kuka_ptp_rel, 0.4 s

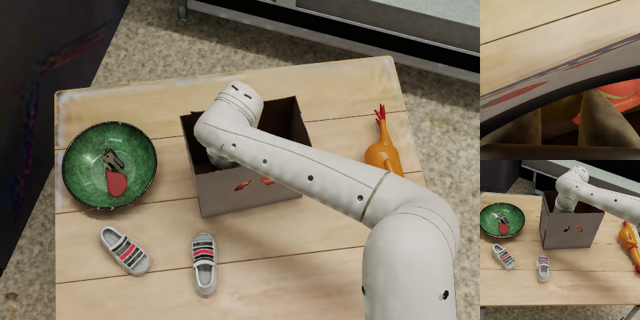R joints -4 62 60 59 -56 78 -113, 694 -25 58, 13 -1 -99, -33 -94 -4, 64. Camera 199 44 1253, 38 -7 -92, -18 -98 0

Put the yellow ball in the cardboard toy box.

PTP_REL {A1 -0.20, A2 0.04, A3 0.13, A4 -0.12, A5 0.12, A6 -0.20, A7 -0.74}
GRIP(91.9)
